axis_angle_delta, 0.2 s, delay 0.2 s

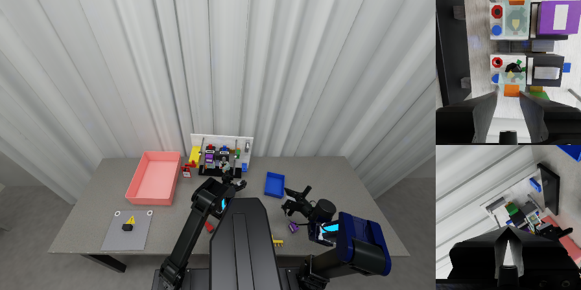R 333 -240 239, 89 44 -16, -35 39 -85, 0. L 483 32 157, 100 -3 -8, 8 0 100, 30. Camera -105 74 996, 70 1 -72, -1 -100 -1

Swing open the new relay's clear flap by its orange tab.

right position: 0.0 0.0 0.0; rotation: -0.02 -0.23 0.97 0.1
left position: 0.0 0.0 0.5; rotation: -0.25 -0.95 0.21 1.1; gripper: 3.0
